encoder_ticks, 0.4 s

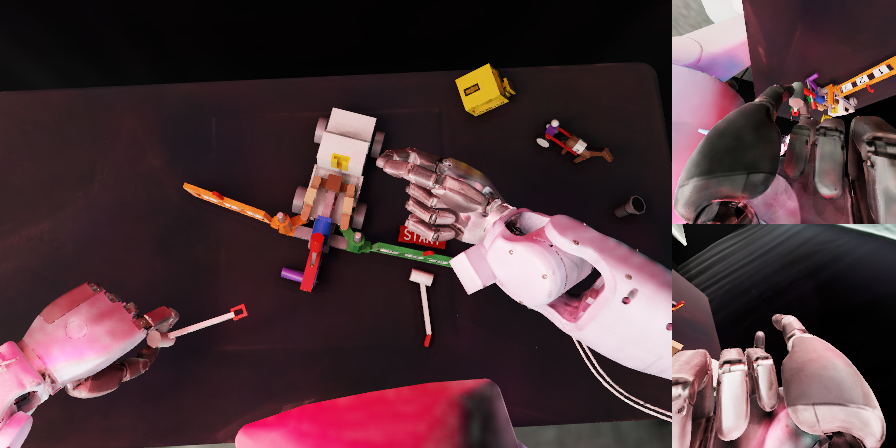R joints 43 -60 31 115 6 -18 -6, 445 -63 266, 29 92 27, -44 -12 89, 26, tips -51 -71 199, -47 -105 198, -28 -75 101, -8 -76 93, 11 -84 84. L joints 66 -105 10 131 -110 -1 23, 274 237 219, -1 -25 -97, 86 -50 13, 17, tips -45 82 193, -44 108 192, -28 79 97, -7 80 91, 12 87 82. Camera 240 24 946, 20 -2 -98, -11 -99 0
2540,1362,2400,3351,2120,1843,1976,26,-51,-71,199,-47,-105,198,-28,-75,101,-8,-76,93,11,-84,84,2799,853,2161,3542,800,2035,2312,17,-45,82,193,-44,108,192,-28,79,97,-7,80,91,12,87,82

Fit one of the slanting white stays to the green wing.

2537,1348,2392,3355,2093,1846,1985,28,-51,-71,199,-47,-105,198,-28,-75,101,-8,-76,93,11,-84,84,2818,892,2196,3550,808,2089,2309,0,-45,82,193,-44,108,192,-28,79,96,-7,80,91,12,87,82
